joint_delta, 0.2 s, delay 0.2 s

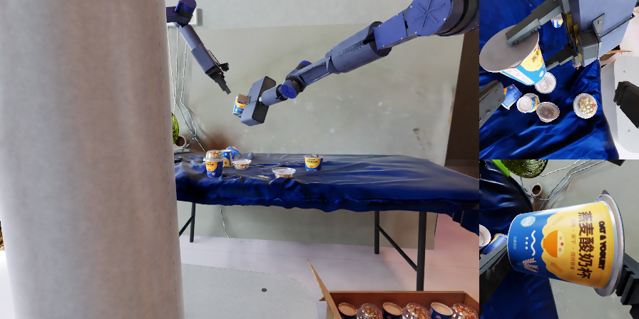R joints -40 80 54 -81 -33 -3 -23, 548 -41 229, 80 58 -16, 36 -25 90, 61. L joints 0 105 -58 -63 -41 86 46, 512 20 295, -2 -57 -82, -100 -5 7, 81. Camera -411 -202 217, 97 18 -18, 18 -98 0

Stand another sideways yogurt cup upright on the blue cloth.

R515446464463452432452496 L466507470537456491530501
